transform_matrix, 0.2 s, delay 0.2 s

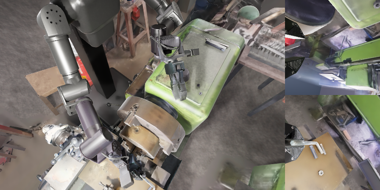R 652 -415 -129, 59 2 -81, -37 -88 -29, 10. L 576 -65 130, 70 -48 -53, 52 -17 84, 39. Camera 661 -423 833, -28 33 -90, 76 65 0
right matrix: 0.718 -0.366 0.591 0.652 -0.466 -0.884 0.019 -0.415 0.516 -0.290 -0.806 -0.129; gripper: 0.010
left matrix: 0.493 0.516 0.700 0.576 0.860 -0.169 -0.481 -0.065 -0.130 0.840 -0.527 0.130; gripper: 0.039

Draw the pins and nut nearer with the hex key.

right matrix: 0.716 -0.377 0.588 0.652 -0.478 -0.878 0.019 -0.416 0.509 -0.295 -0.809 -0.131; gripper: 0.000
left matrix: 0.493 0.517 0.700 0.576 0.860 -0.169 -0.481 -0.065 -0.130 0.839 -0.528 0.130; gripper: 0.040
